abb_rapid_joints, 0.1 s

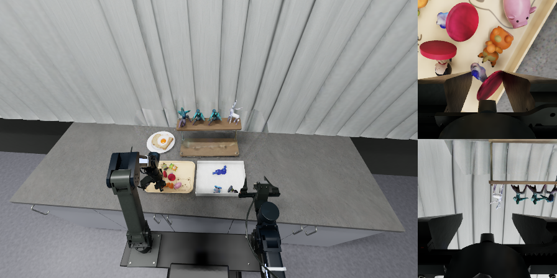R joints 1 4 3 -3 -1 0, 244 -236 276, 100 3 -6, -3 100 -1, 84. L joints 3 114 58 -31 4 -110, 319 256 49, 1 -7 -100, -91 -42 2, 40. Camera -107 -34 987, 63 2 -77, 2 -100 0
T_ROB_R: MoveAbsJ [1.4,4.3,2.9,-2.8,-1.3,0.0], vmax, fine, tool0;
T_ROB_R: g_MoveTo 83.8;
T_ROB_L: MoveAbsJ [3.2,114.3,58.1,-30.8,4.1,-110.0], vmax, fine, tool0;
T_ROB_L: g_MoveTo 40.2;

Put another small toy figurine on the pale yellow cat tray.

T_ROB_L: MoveAbsJ [4.1,116.3,57.5,-28.2,4.5,-109.4], vmax, fine, tool0;
T_ROB_L: g_MoveTo 0.0;
